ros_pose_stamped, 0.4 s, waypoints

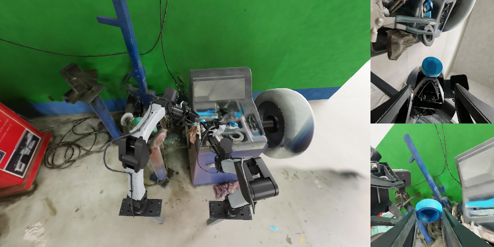R 381 -92 1034, 87 47 17, 49 -75 -44, 33. L 387 -39 1062, 2 -86 -50, 23 -49 84, 55. Camera -120 -1 1676, 62 1 -79, 3 -100 0
right_pose: {position: {x: 0.3807, y: -0.0920, z: 1.0342}, orientation: {x: -0.646, y: -0.012, z: -0.677, w: 0.353}}
right_gripper: {position: 0.0325}
left_pose: {position: {x: 0.3866, y: -0.0390, z: 1.0624}, orientation: {x: 0.861, y: 0.104, z: -0.051, w: 0.496}}
left_gripper: {position: 0.0548}

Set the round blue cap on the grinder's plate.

right_pose: {position: {x: 0.3808, y: -0.0911, z: 1.0356}, orientation: {x: -0.667, y: -0.025, z: -0.655, w: 0.353}}
right_gripper: {position: 0.0262}
left_pose: {position: {x: 0.3910, y: -0.0513, z: 1.0533}, orientation: {x: 0.861, y: 0.104, z: -0.052, w: 0.495}}
left_gripper: {position: 0.0551}
